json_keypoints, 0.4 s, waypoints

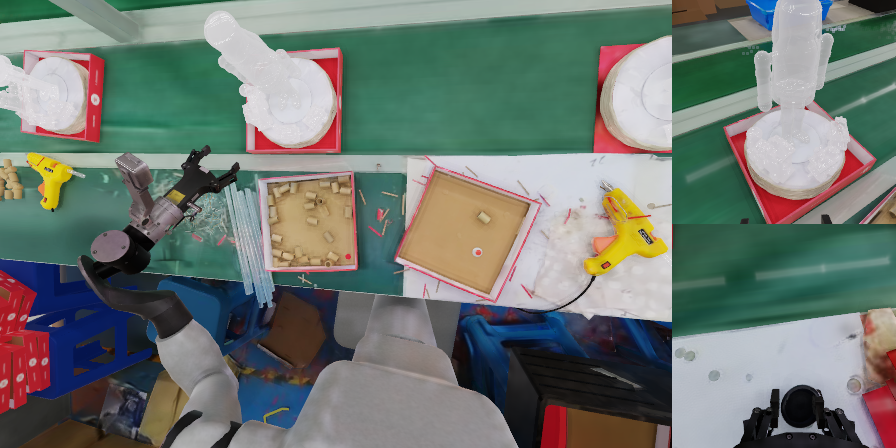R 413 -709 48, 65 -3 -76, -4 -100 0, 32. L 361 438 154, 76 -30 -58, -37 -93 0, 71. Camera 324 51 762, -9 19 -98, 14 -97 -20
{"right": {"points": [334.7, -705.9, 139.2, 414.1, -683.4, 48.4, 411.8, -735.0, 48.3]}, "left": {"points": [270.0, 473.5, 223.3, 344.4, 395.6, 153.6, 377.5, 479.9, 153.7]}}

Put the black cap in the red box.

{"right": {"points": [315.6, -666.4, 187.1, 400.3, -627.2, 108.2, 408.8, -672.4, 108.4]}}
